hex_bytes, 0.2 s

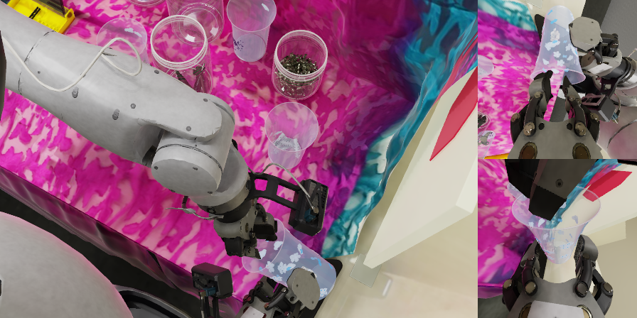R 83 833 101, 57 12 81, 55 -79 -27, 68. L 24 797 135, 30 90 -31, -21 -25 -94, 18. Camera 946, 0 95 32, 100 0 0

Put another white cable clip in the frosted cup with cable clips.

800800800800800800C46800800800800800800D98
